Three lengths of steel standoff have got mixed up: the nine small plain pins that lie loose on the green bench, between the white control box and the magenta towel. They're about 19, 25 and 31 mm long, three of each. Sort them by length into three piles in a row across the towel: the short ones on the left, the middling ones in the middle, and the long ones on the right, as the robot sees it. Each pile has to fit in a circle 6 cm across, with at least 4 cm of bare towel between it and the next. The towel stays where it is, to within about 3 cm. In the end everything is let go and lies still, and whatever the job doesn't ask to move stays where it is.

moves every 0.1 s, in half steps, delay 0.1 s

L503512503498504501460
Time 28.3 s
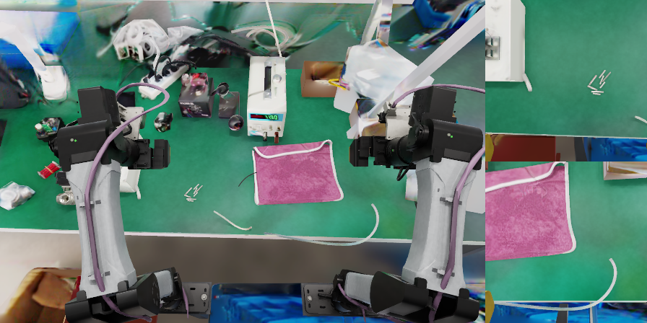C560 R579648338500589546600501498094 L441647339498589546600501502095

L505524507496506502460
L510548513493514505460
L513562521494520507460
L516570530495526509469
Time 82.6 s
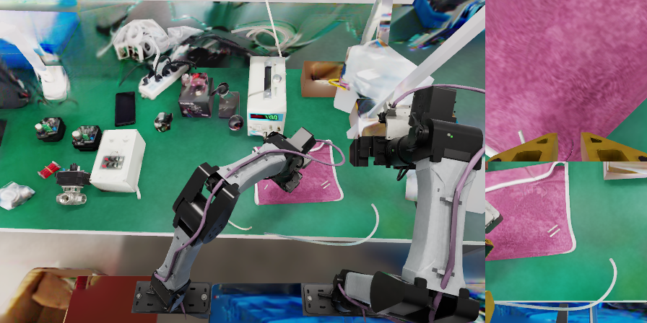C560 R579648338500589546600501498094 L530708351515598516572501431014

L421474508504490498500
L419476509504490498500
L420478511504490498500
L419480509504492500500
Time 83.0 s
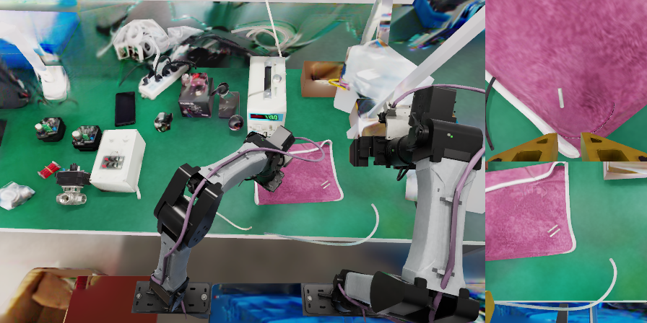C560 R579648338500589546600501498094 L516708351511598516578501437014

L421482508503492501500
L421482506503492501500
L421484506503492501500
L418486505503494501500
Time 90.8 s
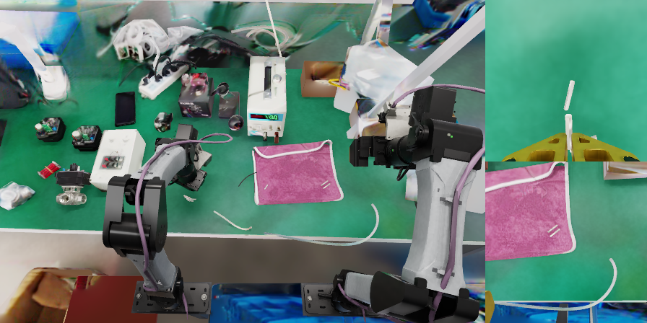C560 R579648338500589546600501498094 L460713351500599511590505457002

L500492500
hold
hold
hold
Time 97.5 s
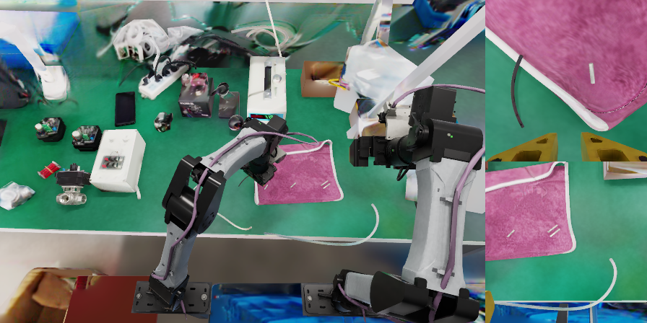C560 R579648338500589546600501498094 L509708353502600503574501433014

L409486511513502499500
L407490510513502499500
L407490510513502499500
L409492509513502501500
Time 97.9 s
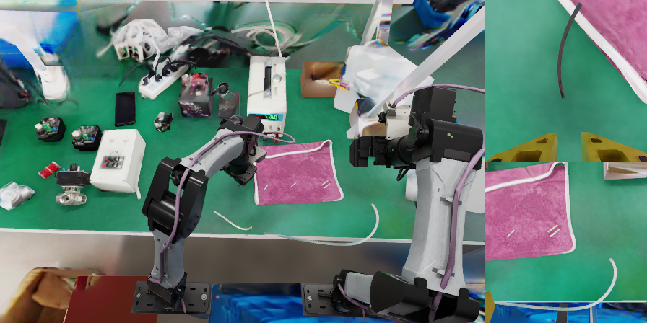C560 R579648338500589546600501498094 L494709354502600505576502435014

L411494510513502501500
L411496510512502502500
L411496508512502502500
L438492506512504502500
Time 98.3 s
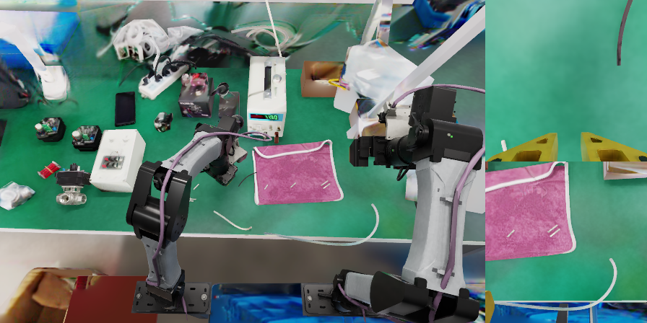C560 R579648338500589546600501498094 L480710355501600507578503438014

L443492504512506502500
L448492504511506500500
L445494503509506501500
L455490501507504501500
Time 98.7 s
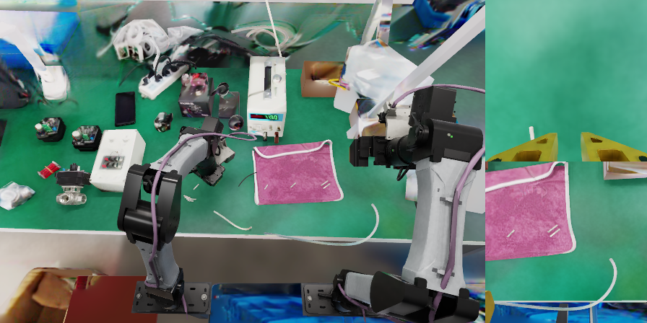C560 R579648338500589546600501498094 L472712356500600509579505439014

L466490501507504501500
L473488498506506500500
L471490497506506500500
L470490495506504500500
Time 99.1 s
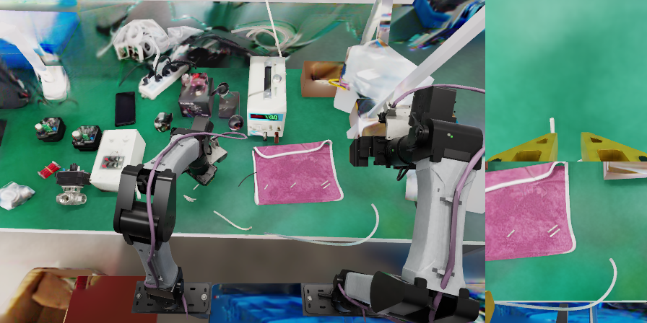C560 R579648338500589546600501498094 L467712356500600509579506438014

L474488495506504500500
L479488496506504500500
L479488496506504500500
L476490495504504500500
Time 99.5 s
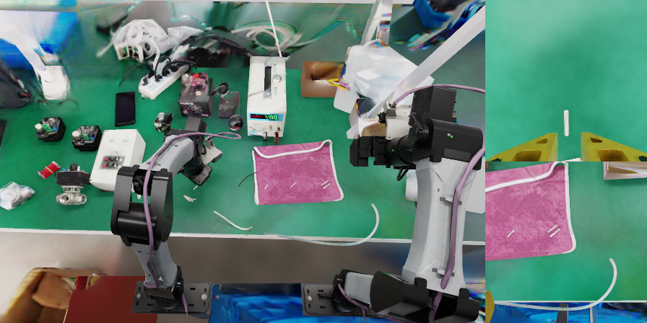C560 R579648338500589546600501498094 L463713357500599510579506439014

L483488494504504498500
L489488494504504498500
L495488493504504498500
L497488493504504498500
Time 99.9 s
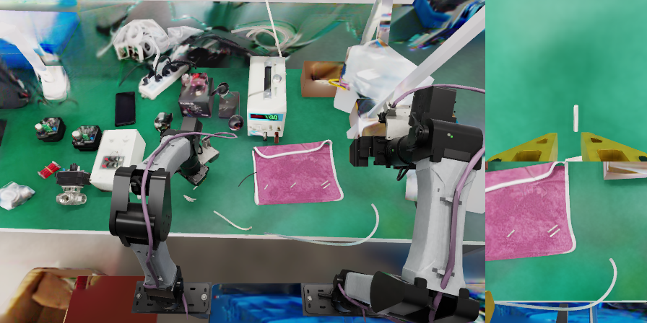C560 R579648338500589546600501498094 L462713357500599510579506439014

L497488493504504498500
L497488493504504498500
L496488495
L497492497
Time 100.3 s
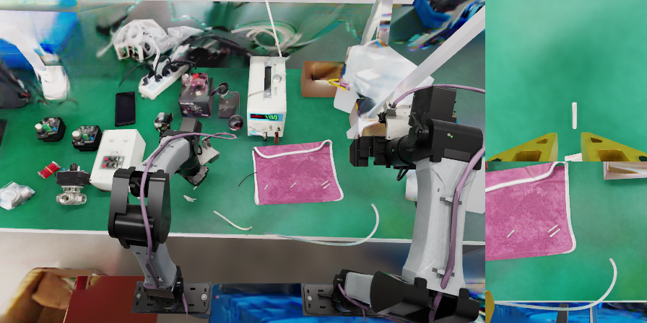C560 R579648338500589546600501498094 L462711356501599512578507438014

hold
hold
hold
hold
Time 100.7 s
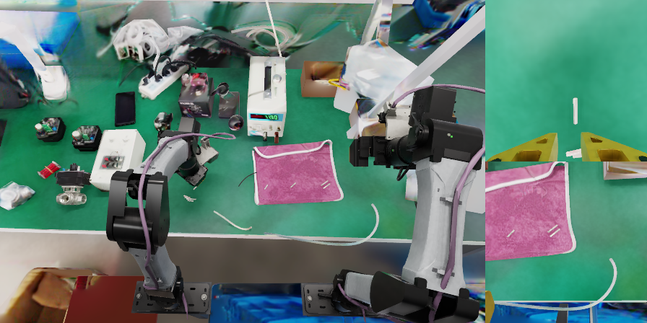C560 R579648338500589546600501498094 L462711356501599512578507437014

hold
L500520500494500502500
L497542497488500503500
L497560493482500503500
L495576487476500503500
L497566486477500503500
L496548491484500502500
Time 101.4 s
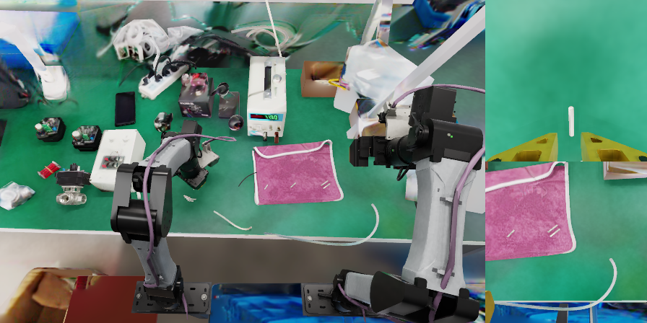C560 R579648338500589546600501498094 L461719354500600503577502437014

L498530494490500502500
L498524496492500501500
L499520498492500501500
L498520496492500501500
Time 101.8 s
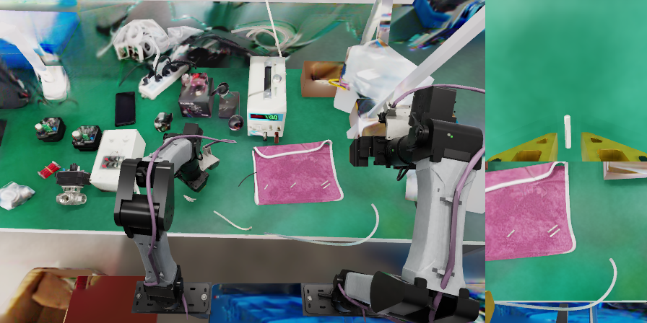C560 R579648338500589546600501498094 L461721354499600501577501437014

L499518498492500501500
L499516498494500500500
L497514499494500500500
L497512499
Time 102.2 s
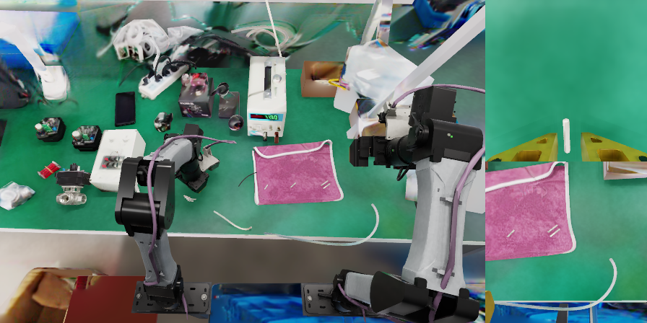C560 R579648338500589546600501498094 L461722353499600499577500437014

L498506501
L500506500
L500506500498500501486
L499506498499500503486
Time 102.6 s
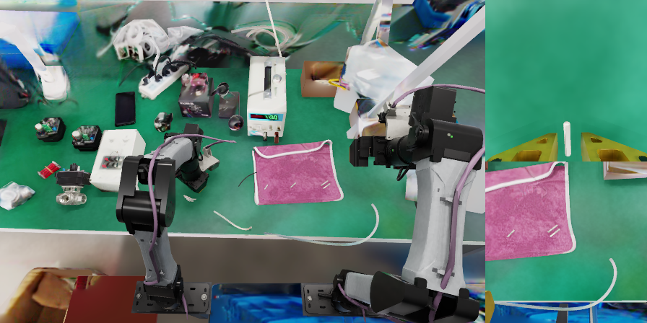C560 R579648338500589546600501498094 L461722354499600498577500437005

L500506496
L501506493
L501506493
L500506494
L499494498502498499498
L499484503506498500498
L501466508513498499498
L503450512517500500498
L502432516523500497498
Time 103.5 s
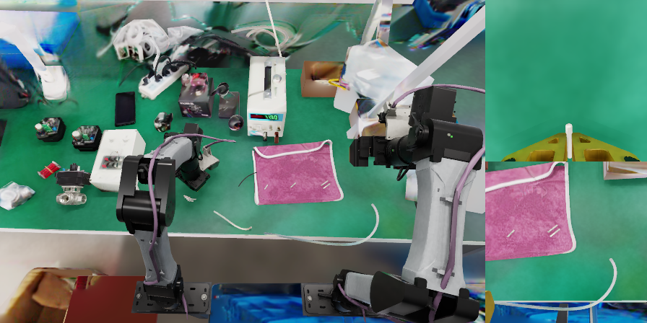C560 R579648338500589546600501498094 L461722354499600499577500437002

L501416523529500497498
L502424521525498498498
L502442514519500499498
L501462508513500499498
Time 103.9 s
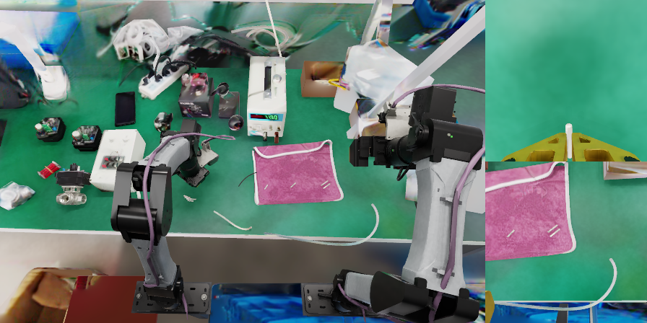C560 R579648338500589546600501498094 L461715356500600507577505437002

L500470506511498500498
L500470506510498498498
L499468507510498498498
L499470509510500498498
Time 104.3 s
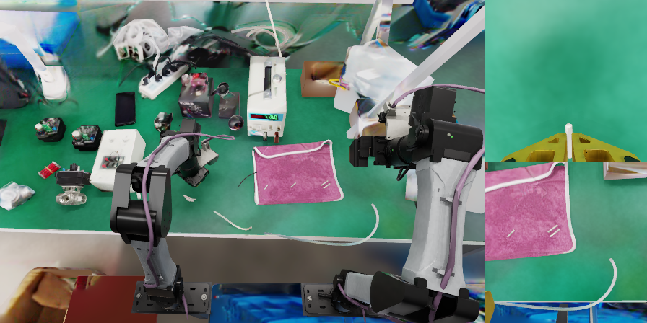C560 R579648338500589546600501498094 L461715356500600508577505437002

L500478506506500500498
L502488504
L500498500
hold
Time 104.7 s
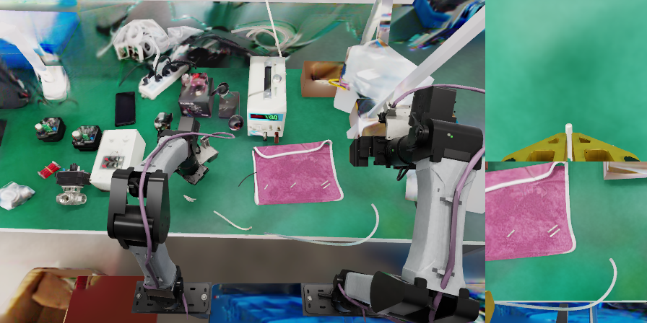C560 R579648338500589546600501498094 L461712357501599511577507437002

hold
hold
L502498504
L502498504
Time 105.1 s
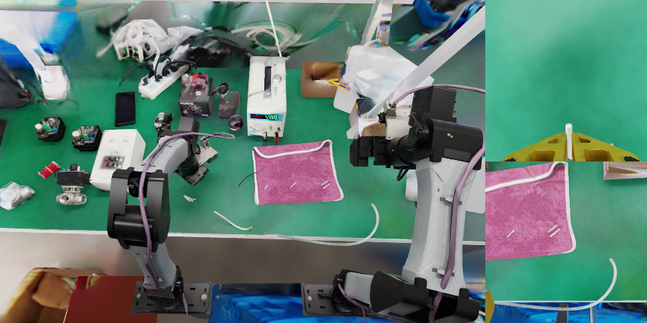C560 R579648338500589546600501498094 L461712356500599511577507437002

L500500504
hold
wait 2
L517502500
L532500500
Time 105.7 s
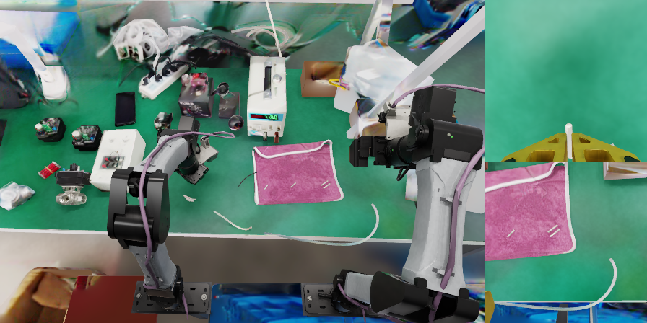C560 R579648338500589546600501498094 L461711357500599511578507437002

L558498498500502500498
L574496496
L581500493497502499498
L581502491495500498498
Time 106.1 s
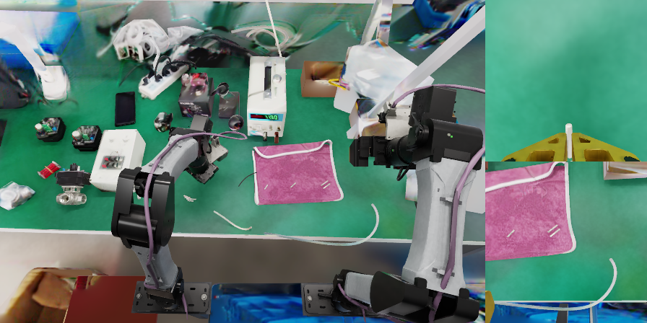C560 R579648338500589546600501498094 L472709357501599514575508435002

L578506490493500499498
L578508490491500499498
L580510489492500501498
L580510489492500501498
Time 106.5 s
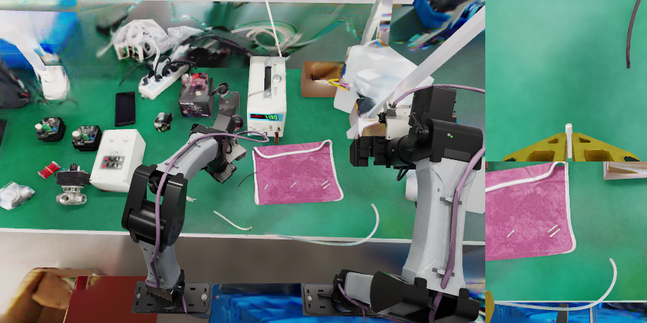C560 R579648338500589546600501498094 L486708357503599513573506432002

L578512486492500501498
L576512486492498501498
L577512488492498501498
L577512488494498500498
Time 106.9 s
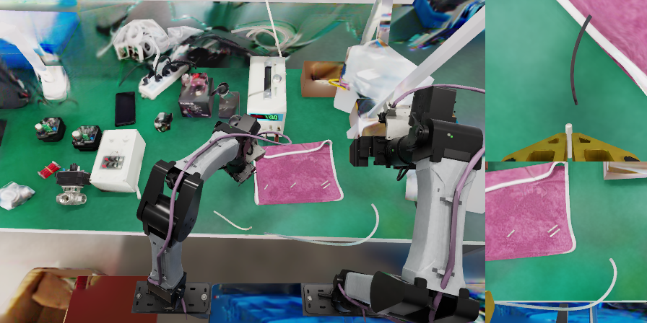C560 R579648338500589546600501498094 L500707356504599511571505430002

L577516488494500500498
L576518486492500501498
L577520488493500503498
L577522488493500503498
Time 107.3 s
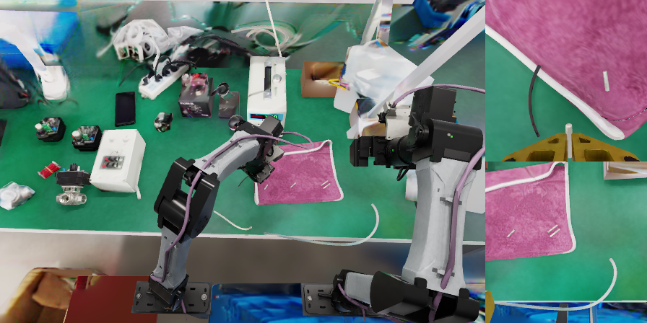C560 R579648338500589546600501498094 L514708356506599511570504429002

L576524486493502503498
L574526485493502503498
L573530488491502504498
L572532486491502504498
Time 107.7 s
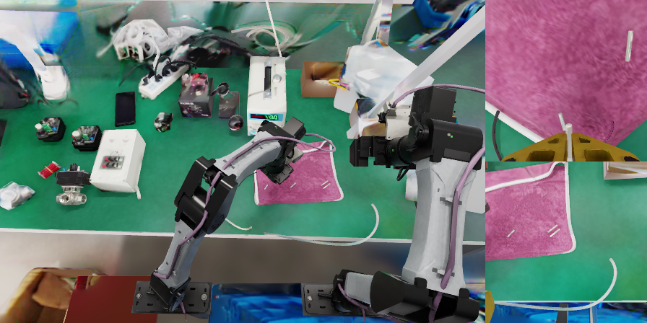C560 R579648338500589546600501498094 L528709356507599510568503427002

L568538486491500504498
L556542484491500504498
L543540483491500504498
L532542487493500503498
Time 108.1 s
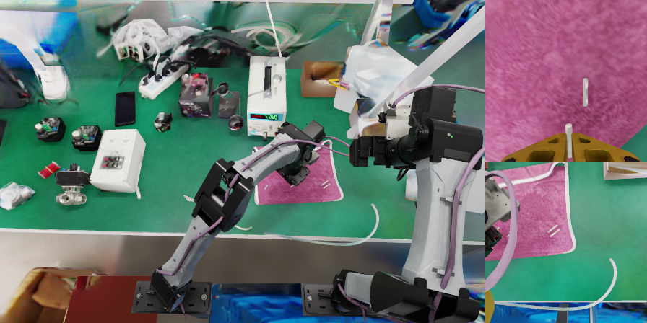C560 R579648338500589546600501498094 L539712355507599509567502425002

L523540488493500503498
L520538490493500503498
L520536490493500503498
L515534490494500502498
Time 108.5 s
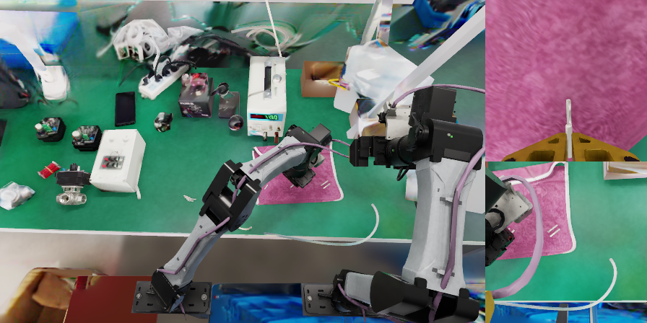C560 R579648338500589546600501498094 L543715355507599509567502425002

L511536489495500504498
L509536490495500504498
L510540492495500504498
L508538493
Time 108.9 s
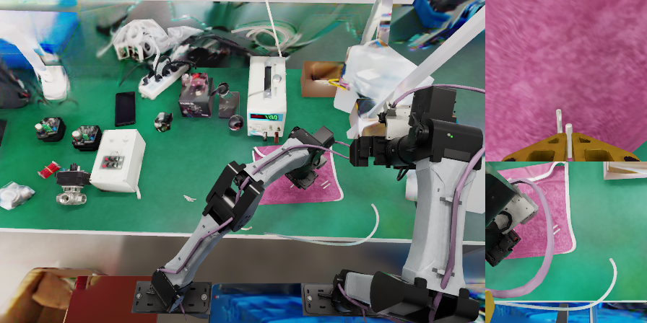C560 R579648338500589546600501498094 L545717354506599508567502425002

L506532493
L505526496
L503522497
L503522497
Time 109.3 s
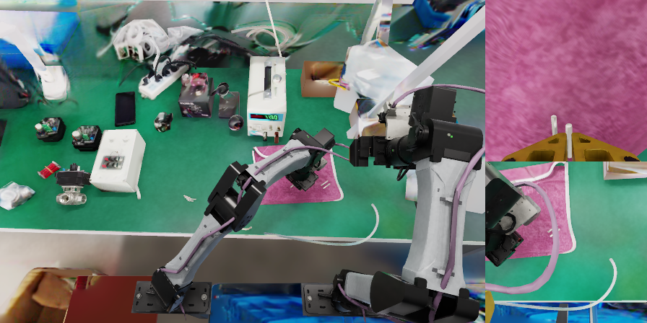C560 R579648338500589546600501498094 L545718354506600507567501425002

L503522497498500501514
L503524497498500501508
L503522497498500501505
L500520496
L498516494
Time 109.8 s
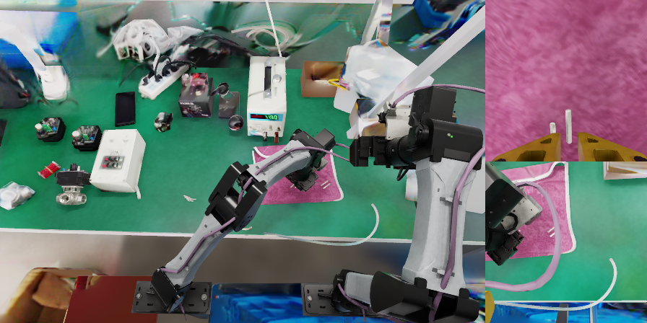C560 R579648338500589546600501498094 L546720354506600507567501425010

L498508494
L498504496
hold
hold
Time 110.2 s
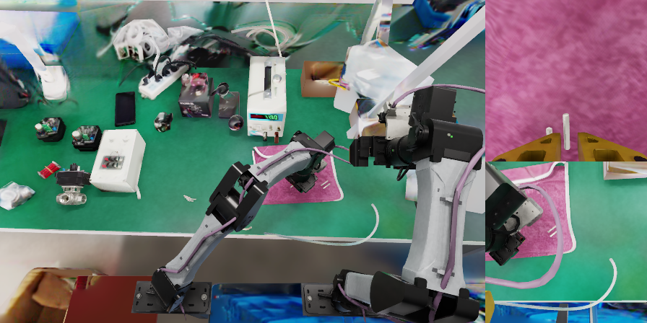C560 R579648338500589546600501498094 L545721354506600507567501425010

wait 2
L497486499
L496474500
L482452499500504500500
L471430499501506502500
L454414499503512501505
L440400501506518500505
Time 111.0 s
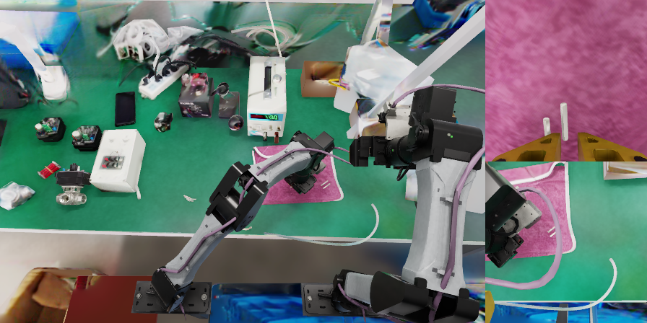C560 R579648338500589546600501498094 L542719351502600503564501424013

L422398504510524498500
L412406507512526497500
L410426506512528497500
L415444509513530499500
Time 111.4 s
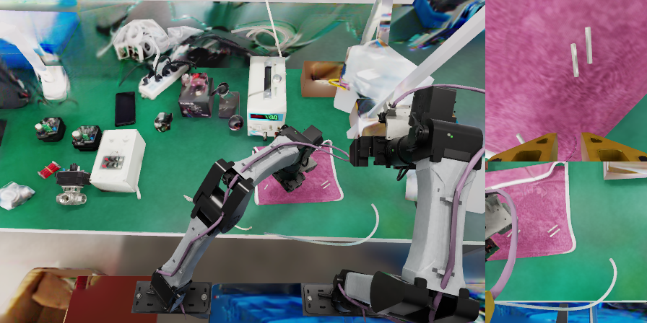C560 R579648338500589546600501498094 L528710349501600503557502418014

L418454510513532499500
L418456512514534498500
L417458514516534498500
L417460514518534497500
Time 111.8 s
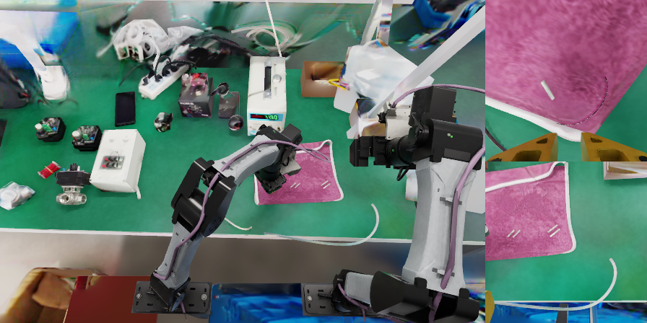C560 R579648338500589546600501498094 L516710348500600502547502412014

L418464516518534497500
L419468513518534497500
L417472514516534498500
L417474514517534500500
